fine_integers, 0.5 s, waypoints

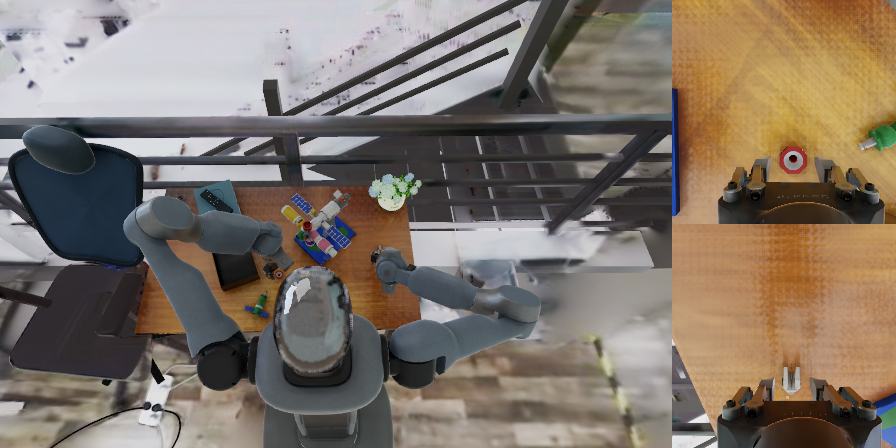R 448 -215 25, 56 -1 -83, 1 100 -1, 38. L 375 163 26, 2 1 -100, -70 72 -1, 49. Camera -157 -35 1370, 48 -1 -88, -2 -100 0
44829,-21467,2500,139,25432,-124,3788,37531,16291,2578,-11722,28966,17,4920

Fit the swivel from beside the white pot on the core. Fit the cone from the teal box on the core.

45093,-21504,1770,144,25448,-137,0,37581,16344,2565,-11645,28982,-9,780
